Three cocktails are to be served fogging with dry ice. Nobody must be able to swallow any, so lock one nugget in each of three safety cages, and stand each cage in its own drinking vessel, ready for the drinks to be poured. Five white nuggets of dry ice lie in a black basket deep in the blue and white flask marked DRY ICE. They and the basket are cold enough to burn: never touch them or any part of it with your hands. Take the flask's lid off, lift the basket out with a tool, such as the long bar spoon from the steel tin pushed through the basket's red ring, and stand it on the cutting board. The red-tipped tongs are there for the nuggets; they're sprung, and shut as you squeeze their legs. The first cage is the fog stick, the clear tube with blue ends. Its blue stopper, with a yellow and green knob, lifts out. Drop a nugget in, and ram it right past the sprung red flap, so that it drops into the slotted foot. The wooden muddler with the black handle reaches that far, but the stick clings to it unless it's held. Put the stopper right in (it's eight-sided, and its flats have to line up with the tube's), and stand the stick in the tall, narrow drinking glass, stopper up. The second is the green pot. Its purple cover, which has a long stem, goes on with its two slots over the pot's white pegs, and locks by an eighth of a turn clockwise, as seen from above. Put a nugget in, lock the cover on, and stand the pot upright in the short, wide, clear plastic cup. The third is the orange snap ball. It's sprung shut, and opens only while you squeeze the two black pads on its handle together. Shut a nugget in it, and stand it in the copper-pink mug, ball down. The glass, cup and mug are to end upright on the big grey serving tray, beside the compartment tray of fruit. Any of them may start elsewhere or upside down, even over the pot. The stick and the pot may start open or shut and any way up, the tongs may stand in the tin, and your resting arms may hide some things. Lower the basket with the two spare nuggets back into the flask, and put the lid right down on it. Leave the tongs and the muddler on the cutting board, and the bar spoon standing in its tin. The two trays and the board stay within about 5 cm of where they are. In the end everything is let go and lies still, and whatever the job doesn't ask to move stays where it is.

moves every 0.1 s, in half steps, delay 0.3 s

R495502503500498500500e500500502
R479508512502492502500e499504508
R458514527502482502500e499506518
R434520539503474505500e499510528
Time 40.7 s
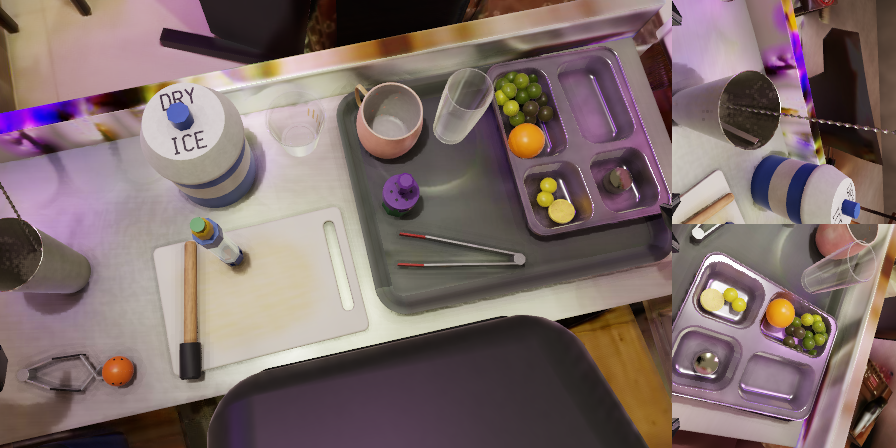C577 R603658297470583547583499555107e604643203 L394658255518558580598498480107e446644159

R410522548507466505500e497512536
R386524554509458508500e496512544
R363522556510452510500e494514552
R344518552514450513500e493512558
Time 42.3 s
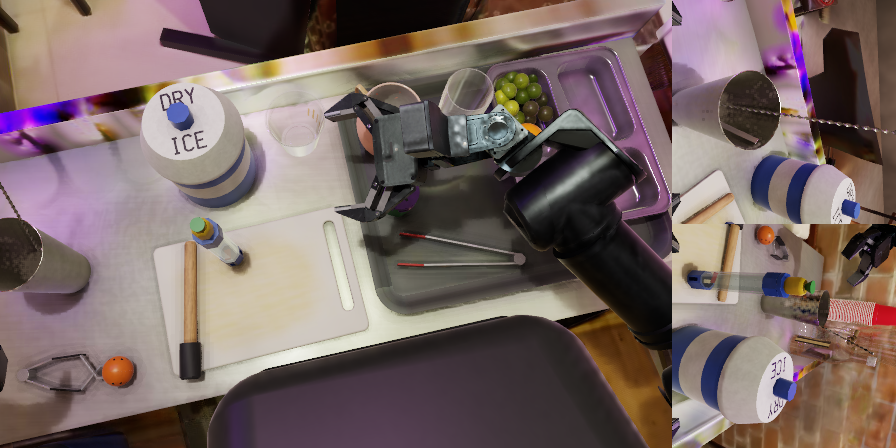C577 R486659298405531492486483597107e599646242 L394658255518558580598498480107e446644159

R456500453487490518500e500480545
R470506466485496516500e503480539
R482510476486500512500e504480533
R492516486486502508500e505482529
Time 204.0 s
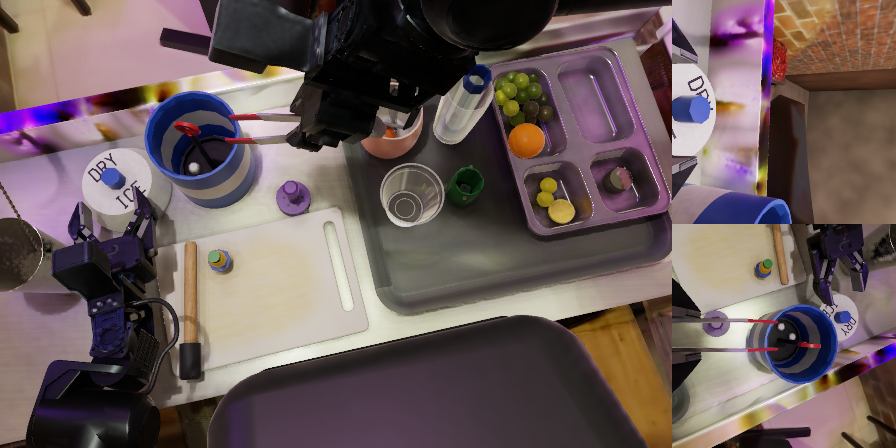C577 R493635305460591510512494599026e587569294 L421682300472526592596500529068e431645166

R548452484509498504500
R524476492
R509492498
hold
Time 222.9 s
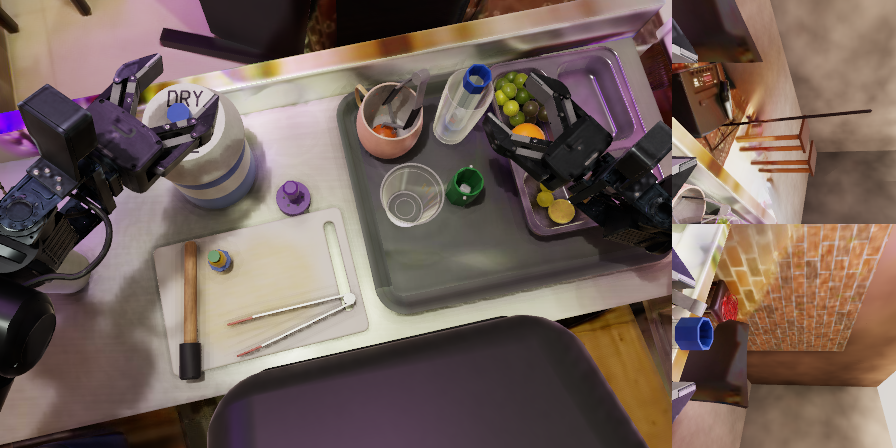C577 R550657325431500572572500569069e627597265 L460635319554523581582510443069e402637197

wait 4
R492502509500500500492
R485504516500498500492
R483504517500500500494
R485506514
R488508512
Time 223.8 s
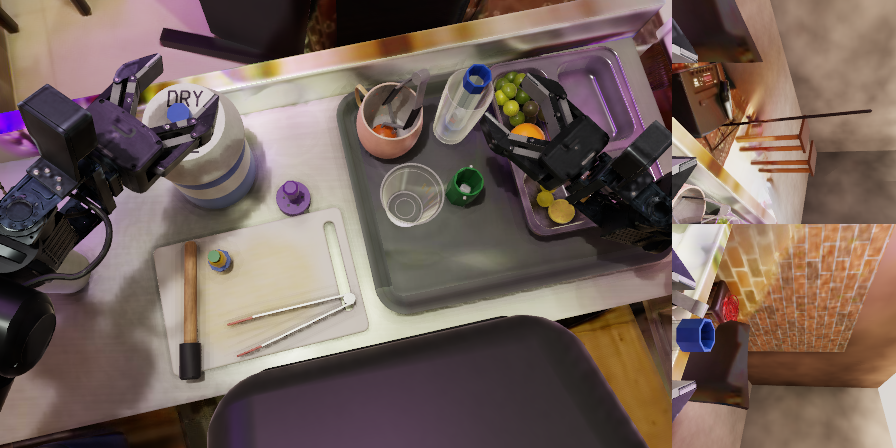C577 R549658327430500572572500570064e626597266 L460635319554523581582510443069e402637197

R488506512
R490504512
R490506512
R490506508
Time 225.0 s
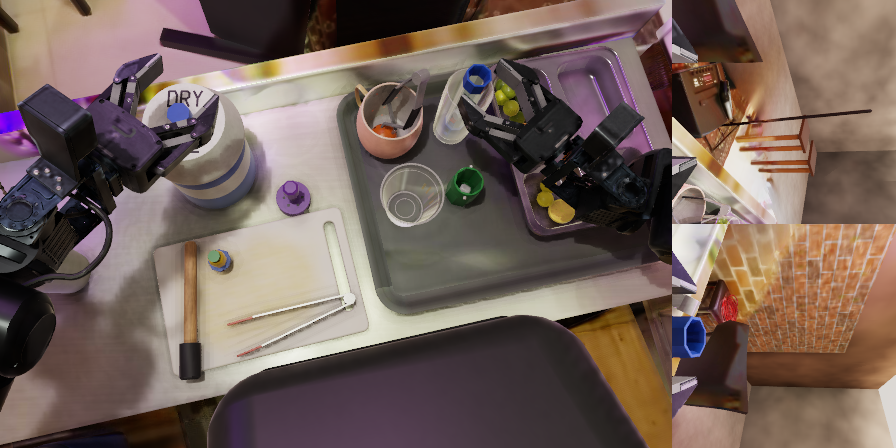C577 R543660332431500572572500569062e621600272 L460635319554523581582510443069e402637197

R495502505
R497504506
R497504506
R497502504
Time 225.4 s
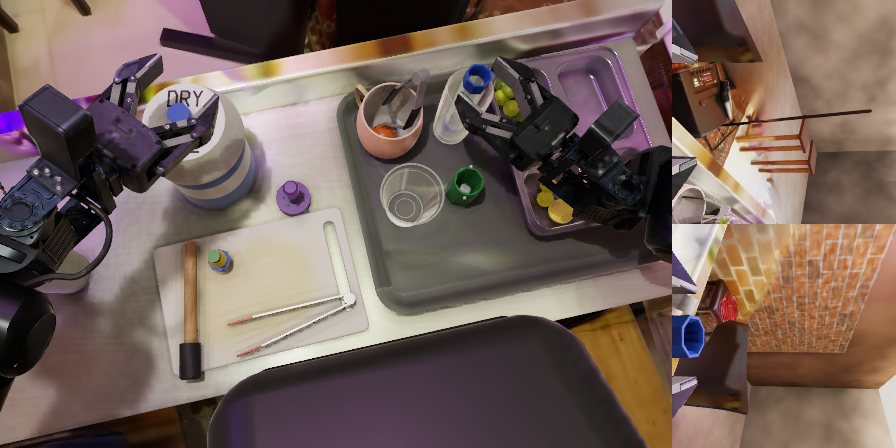C577 R542660333431500572572500569062e620600272 L460635319554523581582510443069e402637197

R495502503
R495502505
R495502505
R497502506
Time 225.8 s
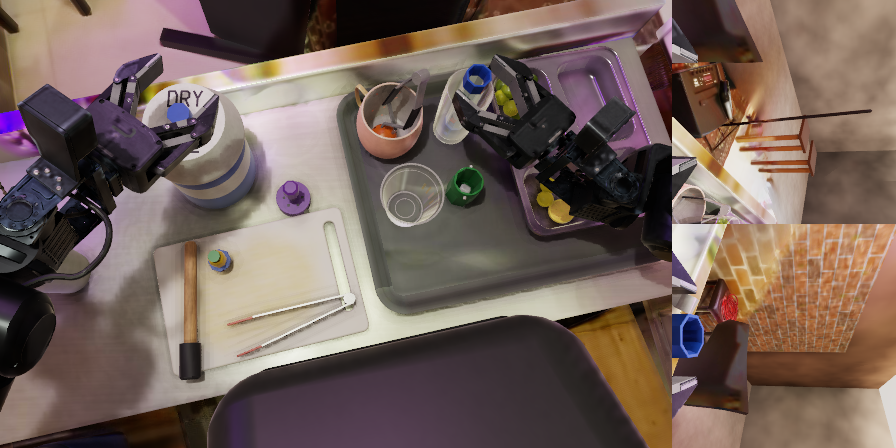C577 R542660334431500572572500569062e619601273 L460635319554523581582510443069e402637197

R497504506
R497504504
hold
hold
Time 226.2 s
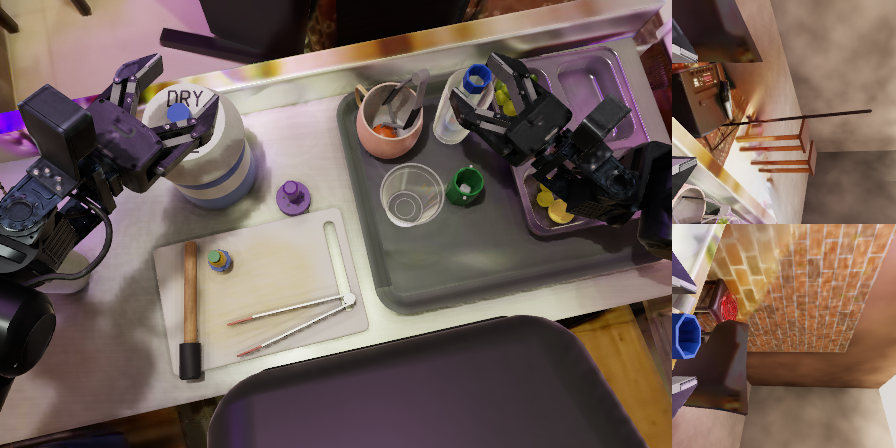C577 R541661335431500572572500569062e618601274 L460635319554523581582510443069e402637197

R502500500500500502460
R500500500500498502460
R500502500498500500464
R500500500500500500483
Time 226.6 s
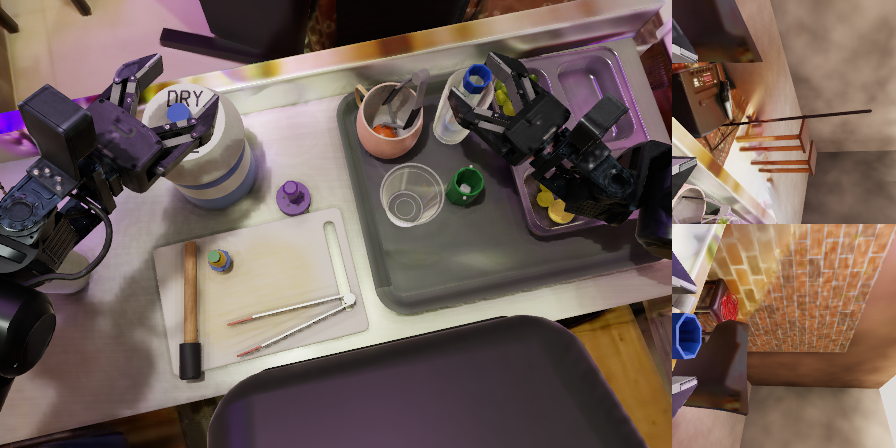C577 R541661335431500572572500569051e618601274 L460635319554523581582510443069e402637197

R500500498500500500485
R502500498500500500485
R500500498500500500485
hold
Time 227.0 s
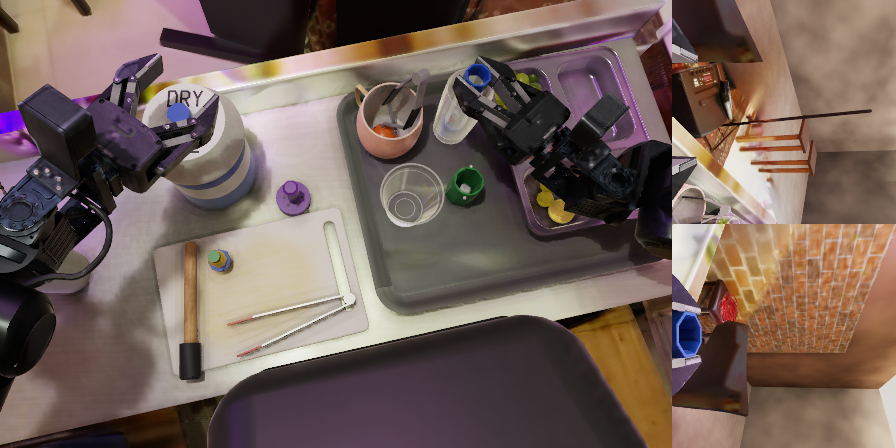C577 R541661335430500572572500570031e618601274 L460635319554523581582510443069e402636197

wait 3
L504498499502502502500e498498502
L515492497507508507500e493494505
L530484491512516512500e488488508
L546478484519526518500e484484511
L560478474524534525500e479480514
L570486460527540531500e477474516
L580496442528548536500e473470515
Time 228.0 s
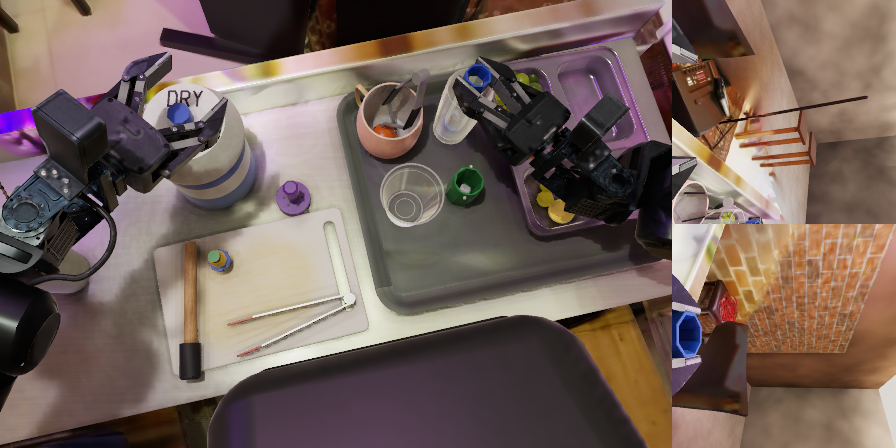C577 R540661335430500572572500570031e618601274 L465633317560521577574522436069e400635198

L583514424526556544500e473466515
L577536404527562550500e470464517
L564558388524566555500e471460513
L541584375521568561500e472458511
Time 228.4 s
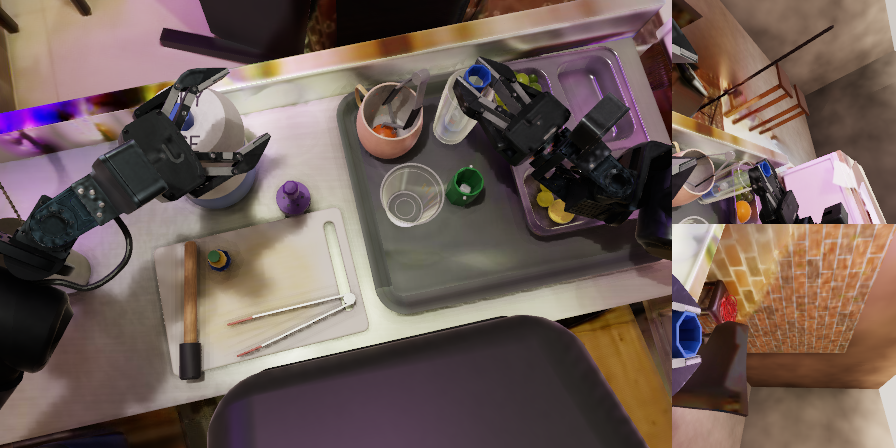C577 R541661335430500572572500570031e618601274 L480633306577527558539551424069e395629200

L514600368519568564500e472456509
L482614366515568570500e473454505
L452616373513566572500e475456502
L424612382511562571500e478456500
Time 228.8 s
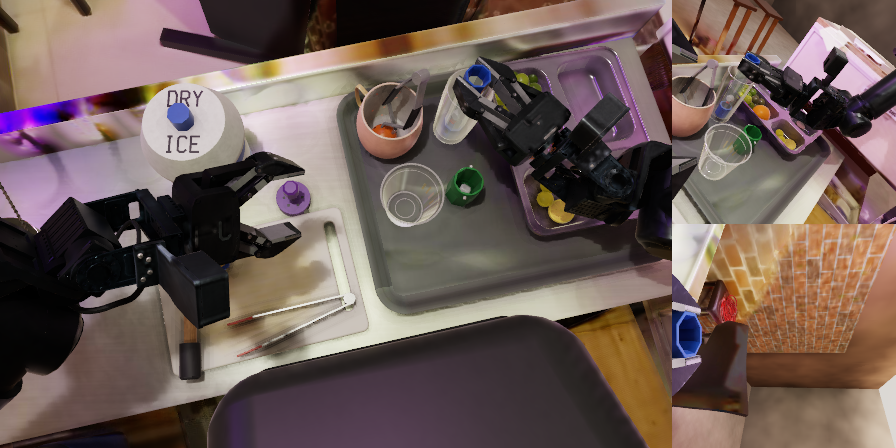C577 R541661335430500572572500570031e618601274 L489649281580555524474567431069e390621202

L401602396508556569500e480458496
L388586412506552566500e483460493
L385568430505544560500e485464493
L394548446505538550500e487468492
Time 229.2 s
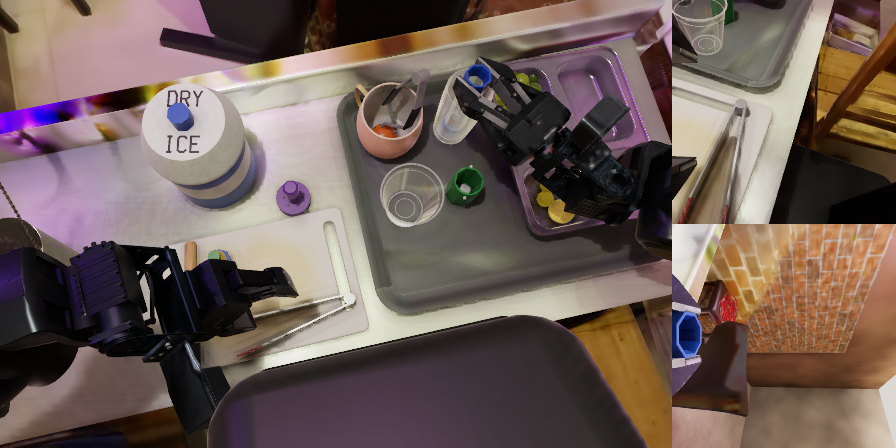C577 R541661335430500572572500570031e618601274 L474673256546589501418543461069e386613202

L408532459504530542500e491474492
L432518473502520531500e493482495
L460508484501512518500e496490497
L484502497501506506500e498496500
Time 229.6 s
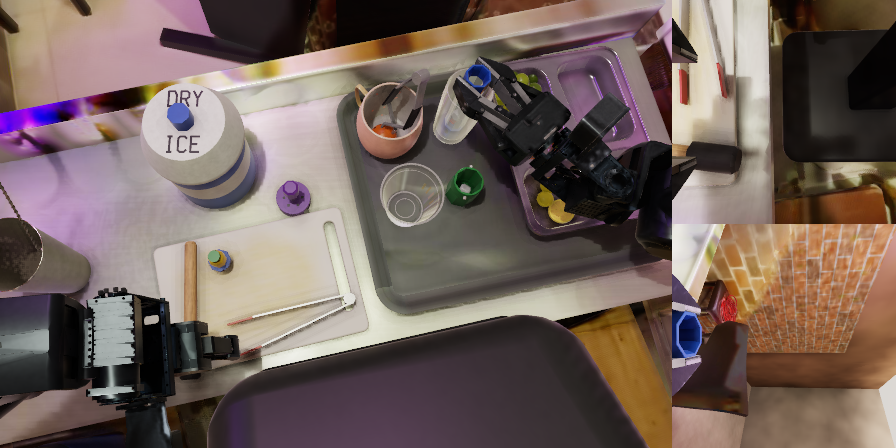C577 R541661335430500572572500570031e618601274 L452685245508600497401508488069e383607201

L496498501
hold
L497498504
L497498504
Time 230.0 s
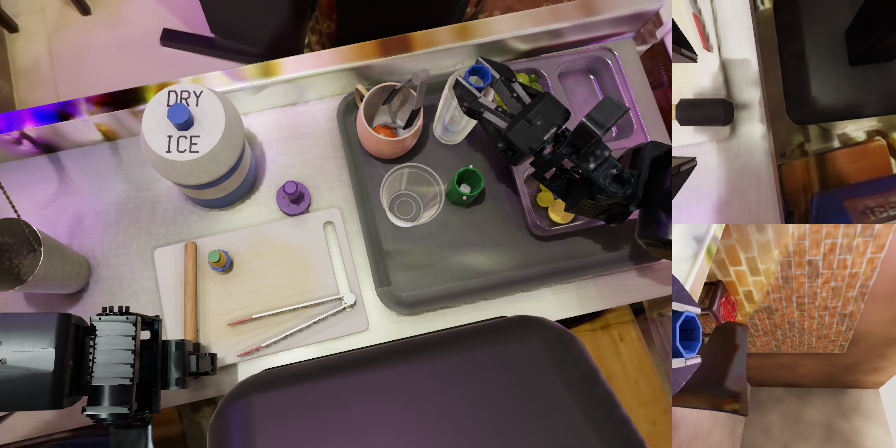C577 R541661335430500572572500570031e618601274 L447686242501600496400501494069e383606200

L497498504
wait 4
L500510500500500500493
L500522500500500500493
L500530498498500500494
L501532494
L501532494
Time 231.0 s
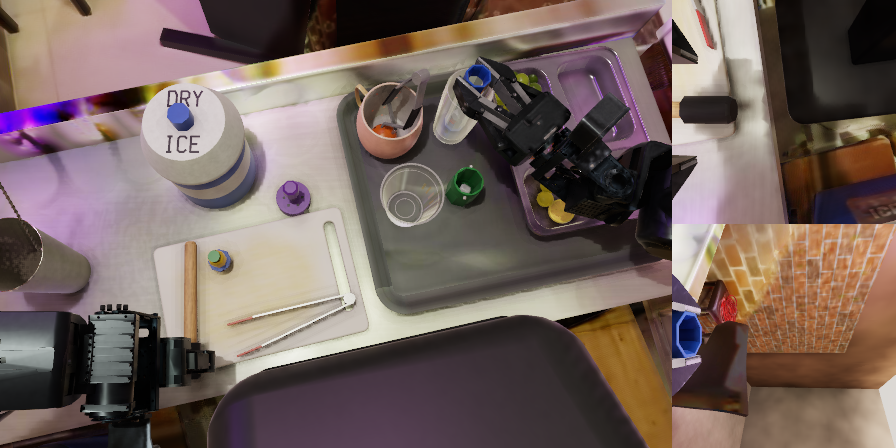C577 R541661335430500572572500570031e618601274 L447687244500600498400500494064e383606201

L503522494
L503522494
L503528494
L503532492
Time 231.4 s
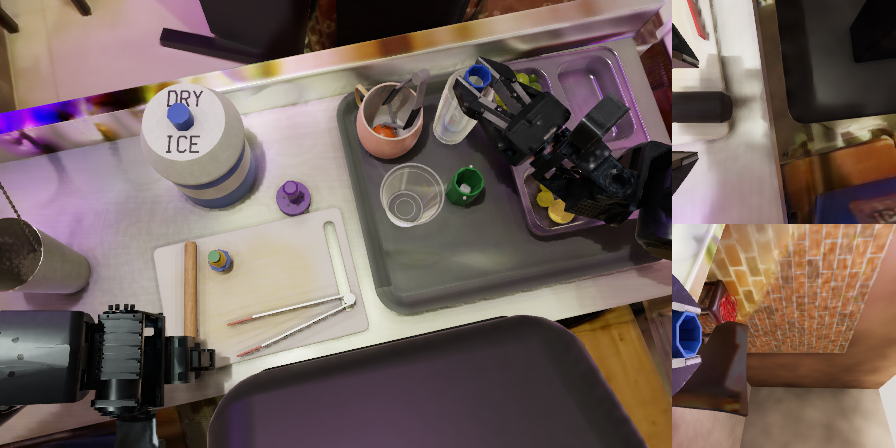C577 R541661335430500572572500570031e618601274 L446693244500600497400500494062e384609201

L503524492
L503524494
L503528494
L505524493
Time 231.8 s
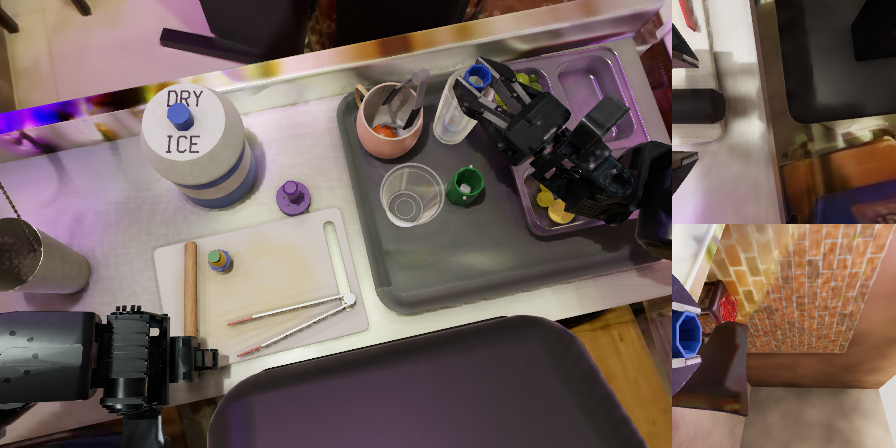C577 R541661335430500572572500570031e618601274 L446698244500600497400500494062e385611201

L505512493
L503504494
L503502496498502500460
L503502496498502500460
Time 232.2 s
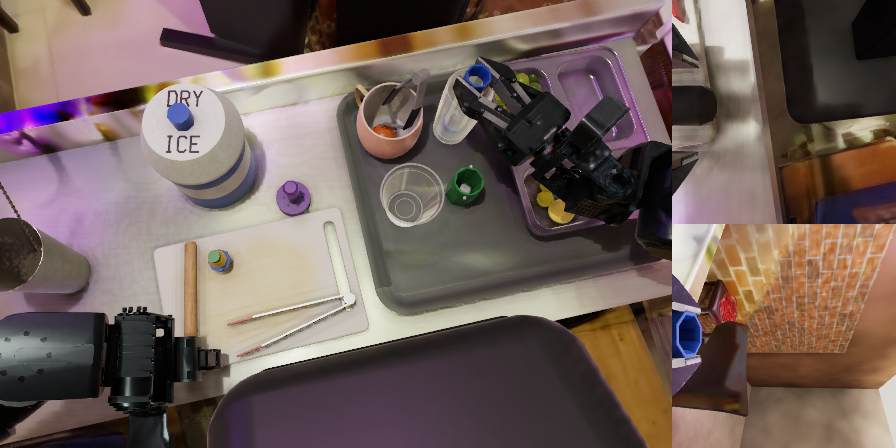C577 R541661335430500572572500570031e618601274 L446701244500600497400500494062e385613201

L502502498500500500460
L503502496500500500478
L503502496500500500483
L503502496500500500483
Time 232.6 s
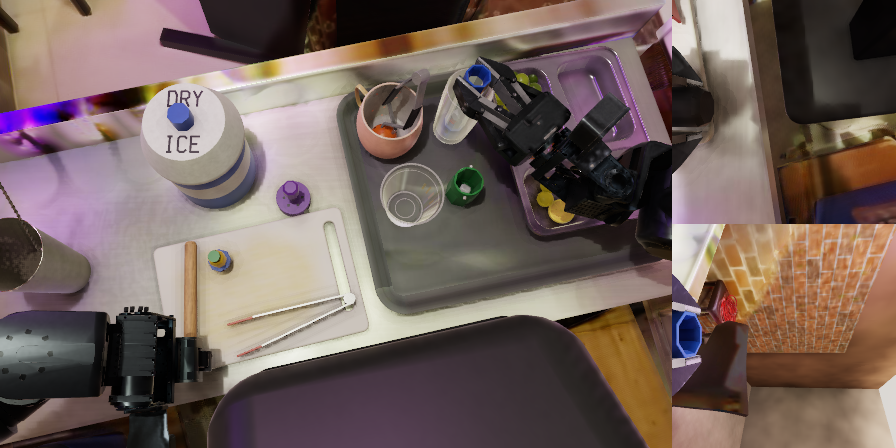C577 R541661335430500572572500570031e618601274 L446701243500600496400500495028e385613202

L503502496500500500483
L503490496
L503478496
L502442498499498496490
L502412502499496494490
L499396508501490484490
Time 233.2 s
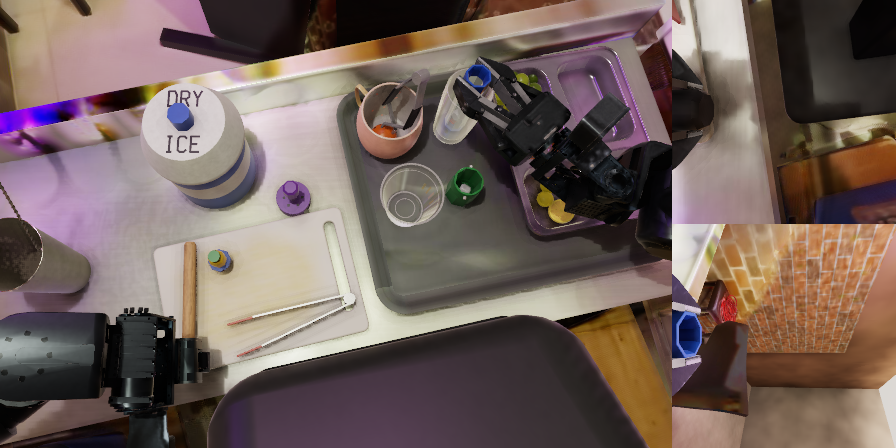C577 R541661335430500572572500570031e618601274 L446700243500600496400500495028e384610201

L501392506498484475490
L494390509499482473490
L497392508499482471490
L495392505497482473490
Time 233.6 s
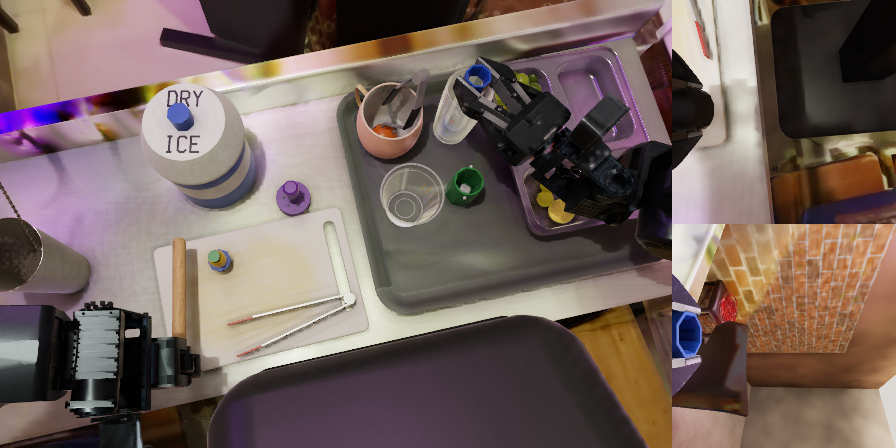C577 R541661335430500572572500570031e618601274 L448680242513599493402512487028e381598198

L495394505497482473490
L493418507500488480490
L491442506500490488490
L495470503499494494490
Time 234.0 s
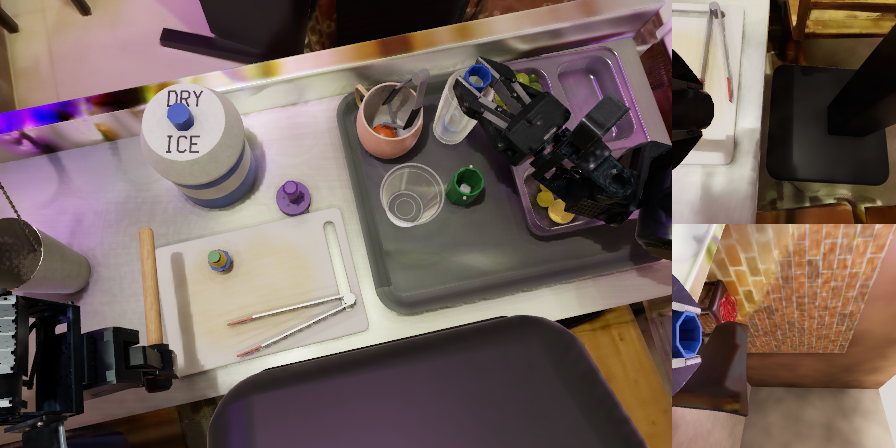C577 R541661335430500572572500570031e618601274 L449657242537592493410534473028e380579191

L495492503
hold
hold
hold
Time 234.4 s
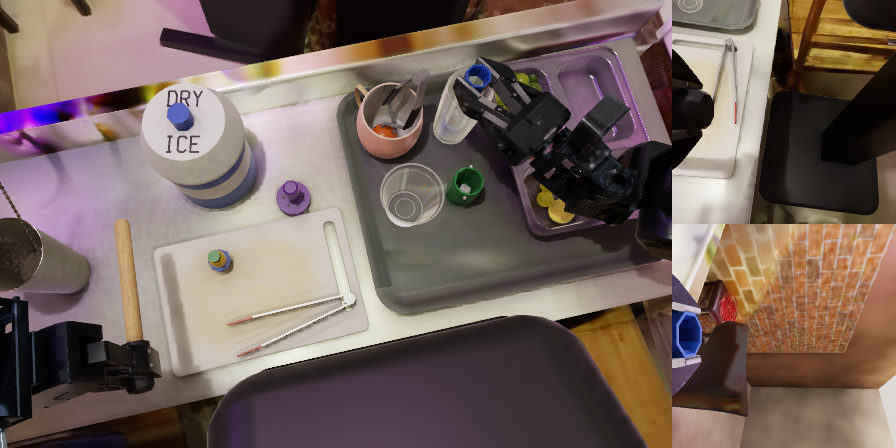C577 R541661335430500572572500570031e618601274 L448650243543590494413539469028e381571187

L506498509501498496490e500506502
L521488539504488489490e496522509
L543474577506476481490e492542521
L557458608505468471490e489562537
L567442630503462462490e492574551
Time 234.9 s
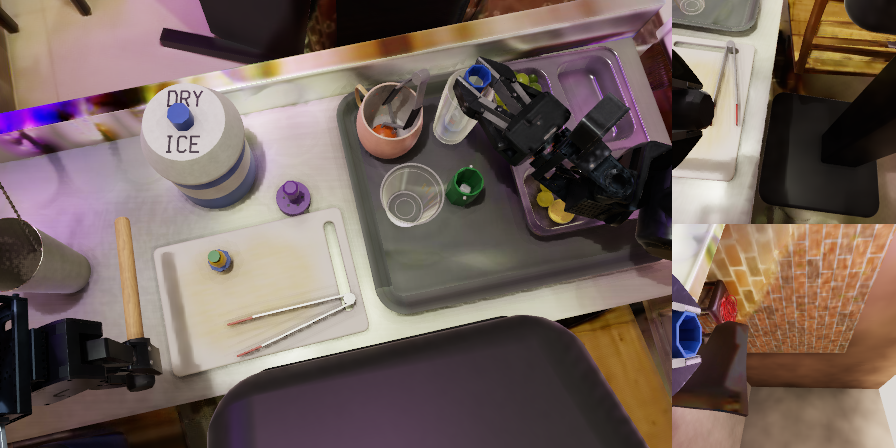C577 R541661335430500572572500570031e618601274 L449649246546589497416542467028e380574188

L569428641497460459490e496580566
L573418642492462456490e503580582
L577414632484466454490e513578592
L580414615476472455490e522570600
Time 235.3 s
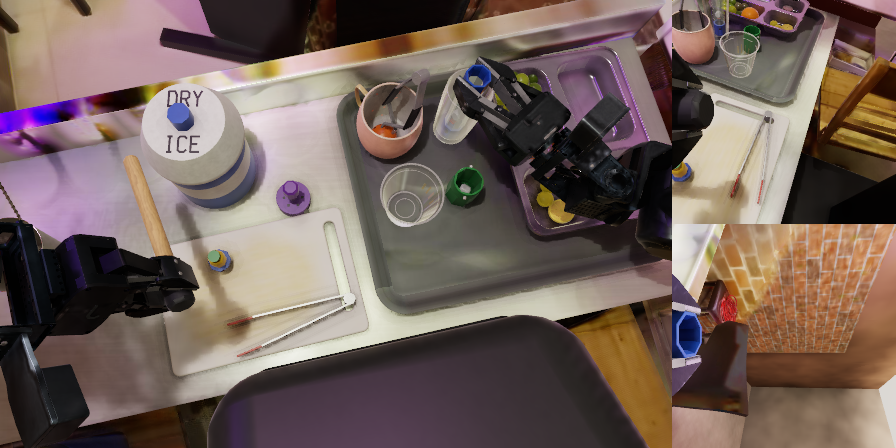C577 R541661335430500572572500570031e618601274 L463638271566574512441560446028e380586198

L582416595471480460490e530556603
L583426570469490468490e536542600
L580436549470496474490e538530592
L571450532471500478490e536518578
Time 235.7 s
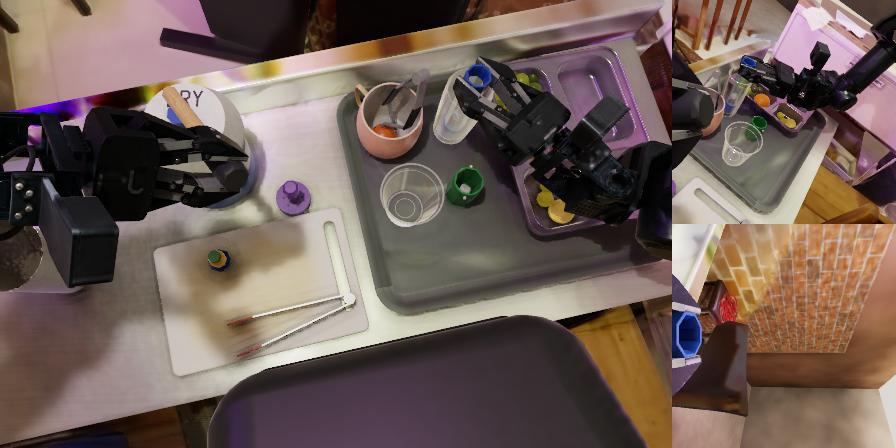C577 R541661335430500572572500570031e618601274 L479620295583553517476562425028e383600216

L556464516478502486490e530510558
L535480509487502494490e520504536
L514492503e509500516
hold
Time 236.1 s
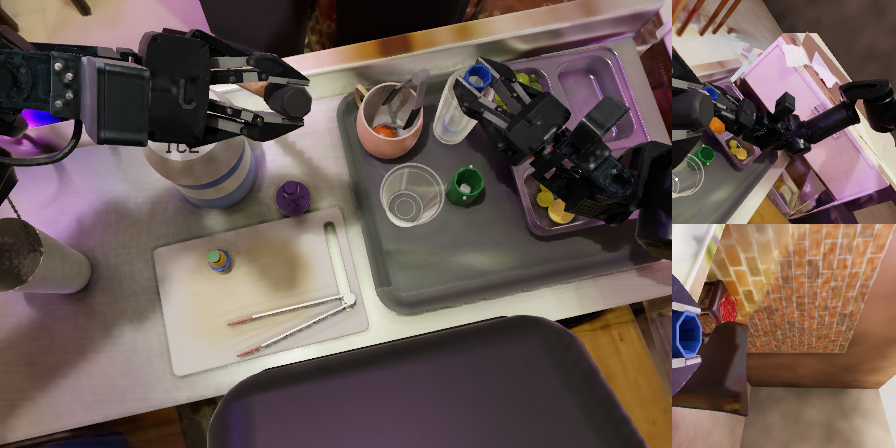C577 R541661335430500572572500570031e618601274 L493610302591542508486549414028e389605231

hold
hold
hold
hold
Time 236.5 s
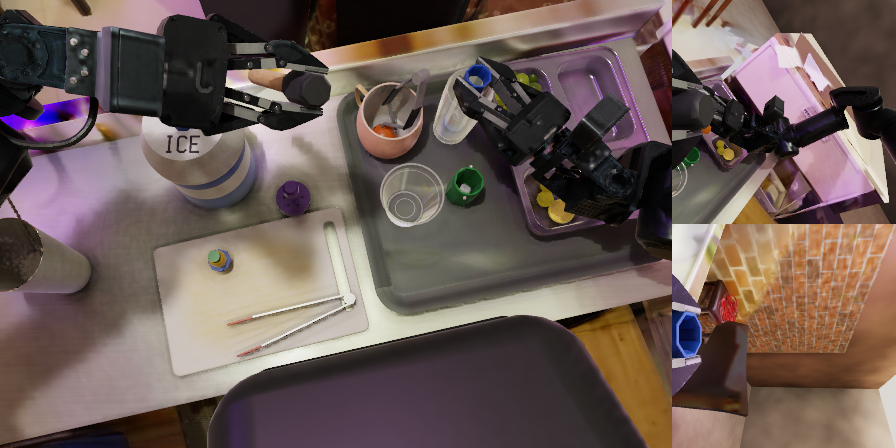C577 R541661335430500572572500570031e618601274 L494609302591541507486547413028e392606235

L509500506498498498490e505506507
L531498520496494491490e519520520
L562496538493488480490e540542536
L589494555491482470490e563564546
L608494563486478465490e584578550
L616496566481474462490e603586548
L620494567477472459490e617586538
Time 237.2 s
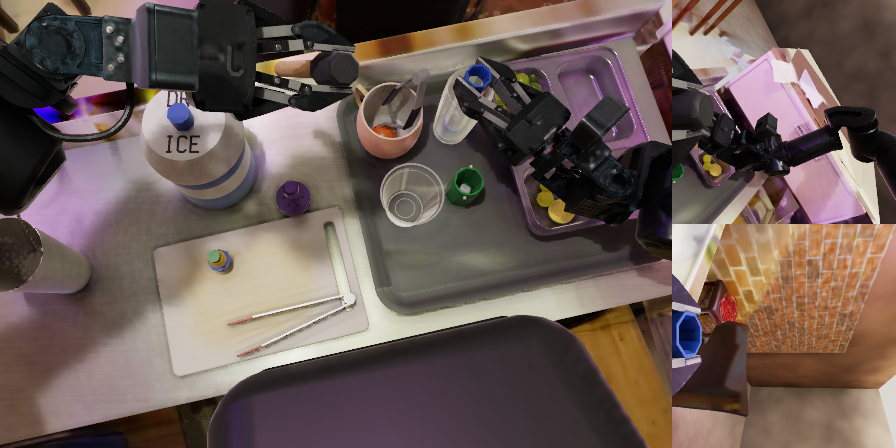C577 R541661335430500572572500570031e618601274 L505608310594530514500545411028e400613241

L617498562473470460490e627582526
L606502554470470466490e630572514
L592504541471474470490e624560503
L575504532474478475490e609546496
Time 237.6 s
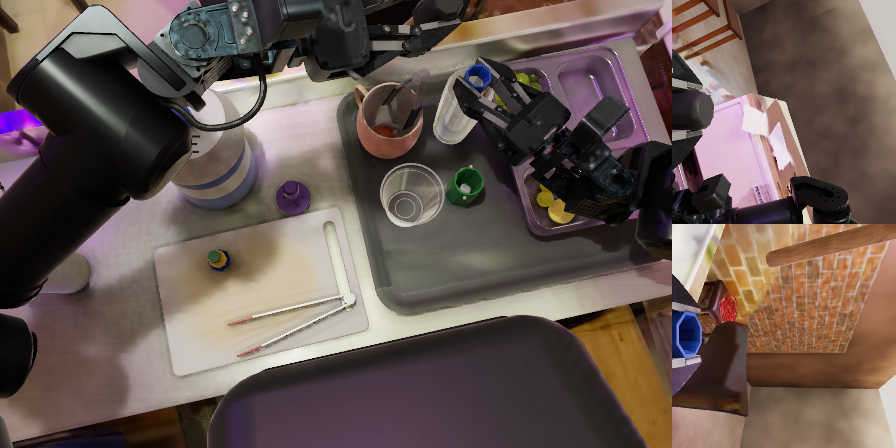C577 R541661335430500572572500570031e618601274 L529607325594507532529527408028e420628248

L557508523477482481490e583530491
L534506512486490489490e552518493
L513502505495496495490e521508496
hold
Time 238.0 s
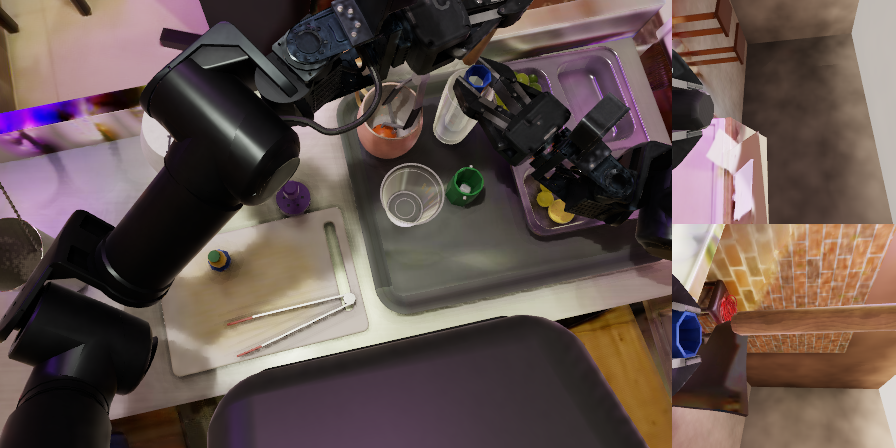C577 R541661335430500572572500570031e618601274 L545608332588499547547504412028e440638250

hold
hold
hold
hold
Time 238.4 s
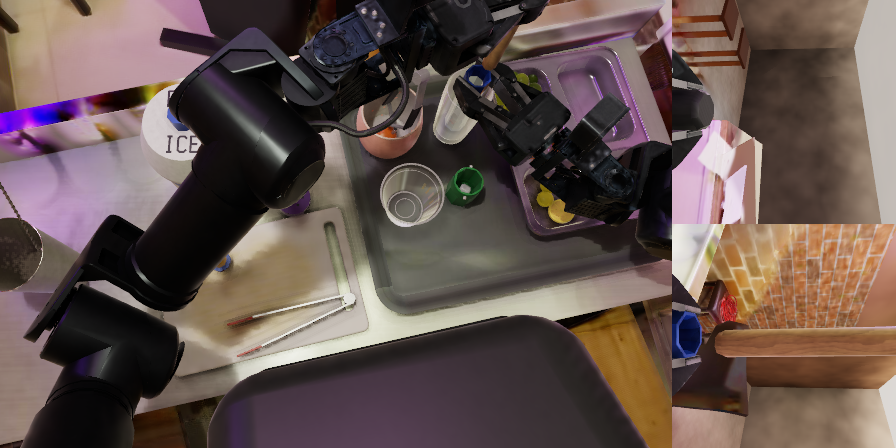C577 R541661335430500572572500570031e618601274 L546608333587498549549500413028e444639249

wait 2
L498502500
L498506498
L498512498498500502490e474486509
L498514498e465482514
L496516499
L498516498499502504490
L500520498e480488507
L500522498e476486508
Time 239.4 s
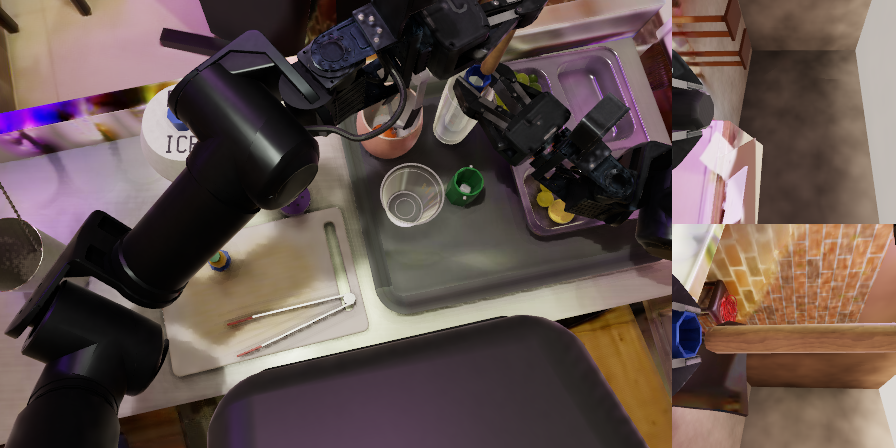C577 R541661335430500572572500570031e618601274 L546610333587499549549500413028e441637250

L498528500
L500530500
L500528500
L500532498e484494501
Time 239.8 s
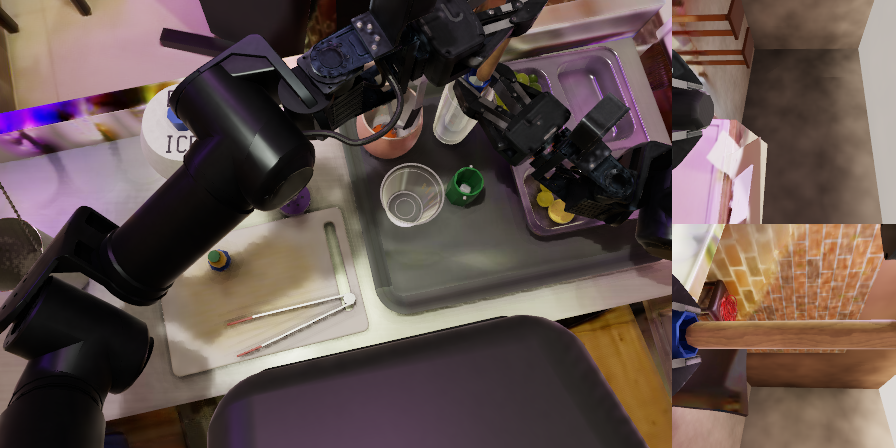C577 R541661335430500572572500570031e618601274 L546613333587500549549500413028e438636250

L500534498e481492503
L501538496
L500534498
L500536498
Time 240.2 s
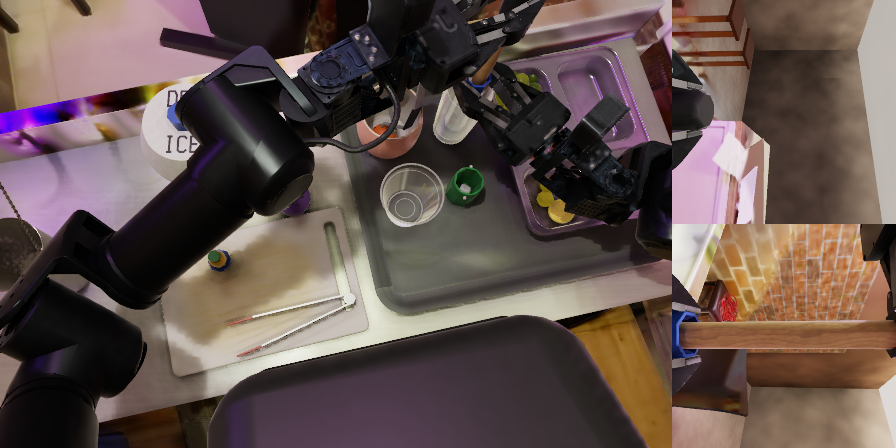C577 R541661335430500572572500570031e618601274 L546619333587500549549499413028e436637250

L500536498
L500534498e490496500
L500536498e489494502
L500536498
